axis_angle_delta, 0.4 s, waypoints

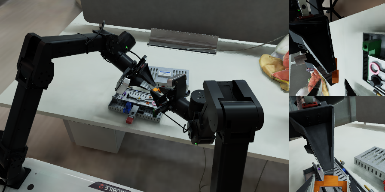R 380 -44 120, 48 88 -2, 86 -48 -18, 40. L 390 -18 130, -18 -85 -49, 10 48 -87, 28. Camera -213 -181 690, 68 21 -70, 30 -95 0

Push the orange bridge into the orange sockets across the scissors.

right position: 0.0 0.0 0.0; rotation: -0.22 0.84 -0.50 0.1; gripper: 0.0
left position: 0.0 -1.5 -1.2; rotation: 0.66 -0.58 0.48 1.0; gripper: 2.9
